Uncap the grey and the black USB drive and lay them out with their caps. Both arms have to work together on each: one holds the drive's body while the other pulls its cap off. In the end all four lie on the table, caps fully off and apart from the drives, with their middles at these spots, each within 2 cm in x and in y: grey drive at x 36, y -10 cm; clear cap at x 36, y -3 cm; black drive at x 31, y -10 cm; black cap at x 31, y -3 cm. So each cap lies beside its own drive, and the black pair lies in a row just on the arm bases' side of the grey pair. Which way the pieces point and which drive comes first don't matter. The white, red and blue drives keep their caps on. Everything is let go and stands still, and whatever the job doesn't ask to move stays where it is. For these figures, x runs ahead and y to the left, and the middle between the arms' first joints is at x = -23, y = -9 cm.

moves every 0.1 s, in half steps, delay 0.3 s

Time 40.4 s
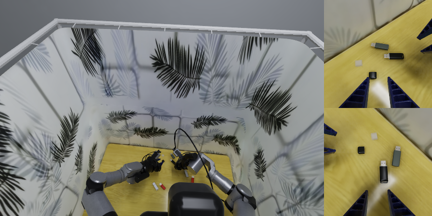C547 R530795387460581543573500568031e598728310 L505793390559557557569499428030e425710316

hold
hold
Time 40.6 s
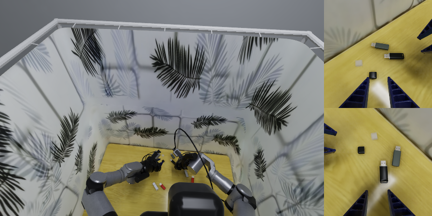C547 R530795387460581543573500568031e598728310 L505793390559557557569499428030e425710316

done
